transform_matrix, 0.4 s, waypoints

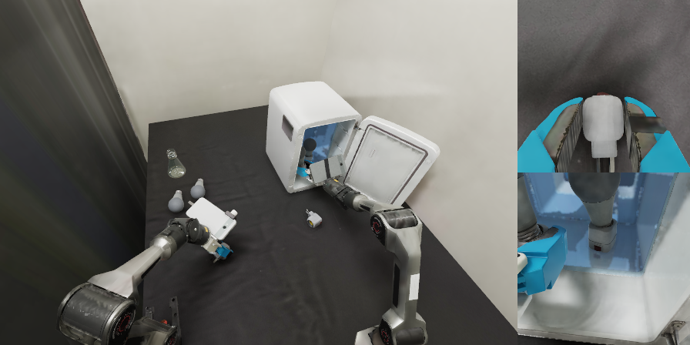R 661 -140 82, 89 36 -28, 37 -93 0, 35. L 279 170 38, 33 -30 -90, -67 -74 0, 36. Camera -130 76 869, 68 -3 -73, -2 -100 3
right matrix: 0.260 0.374 0.890 0.661 0.105 -0.927 0.359 -0.140 0.960 0.000 -0.281 0.082; gripper: 0.035
left matrix: 0.663 -0.671 0.331 0.279 -0.602 -0.741 -0.297 0.170 0.445 -0.002 -0.896 0.038; gripper: 0.036

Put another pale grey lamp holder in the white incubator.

right matrix: 0.278 0.366 0.888 0.713 0.106 -0.930 0.351 -0.125 0.955 -0.003 -0.297 0.072; gripper: 0.000
left matrix: 0.656 -0.678 0.332 0.280 -0.611 -0.735 -0.294 0.169 0.443 -0.011 -0.896 0.036; gripper: 0.000
